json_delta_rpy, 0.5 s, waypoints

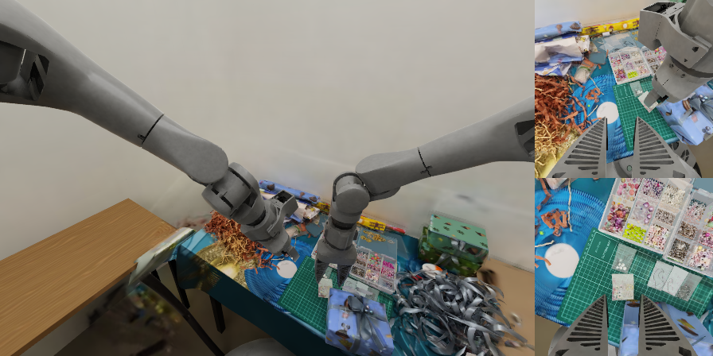R 300 -165 65, 1 0 -100, -16 -99 0, 54. L 313 -35 175, 33 -37 -87, -74 -67 0, 45. Base. Camera -118 25 675, 86 0 -51, 0 -100 0

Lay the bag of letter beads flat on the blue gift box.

{"right": {"position": {"x": 1.2, "y": 4.4, "z": -38.7}, "rotation": {"roll": 0.4, "pitch": -0.4, "yaw": 1.0}, "grip": 0.46}, "left": {"position": {"x": -0.1, "y": 0.1, "z": -0.2}}, "base": {"forward": -0.2, "left": 0.0, "turn_left": 0.0}}
